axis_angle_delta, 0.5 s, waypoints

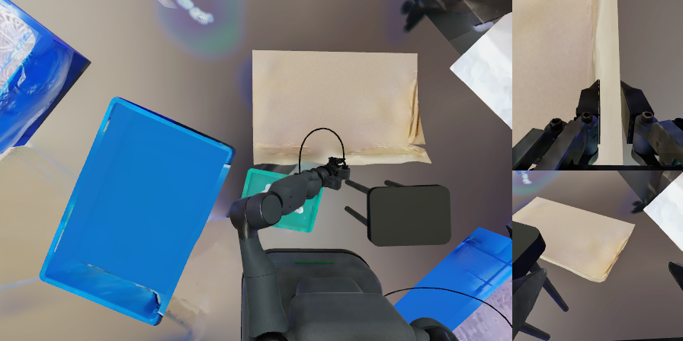R 295 -584 542, 73 38 -57, 46 -89 0, 101. L 444 -131 148, 23 -63 -74, -96 0 -30, 15. Camera 548 275 1615, -10 -3 -99, 0 -100 3

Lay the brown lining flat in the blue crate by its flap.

left position: 1.4 -0.3 10.5; rotation: -0.49 -0.87 0.06 0.8; gripper: 0.0
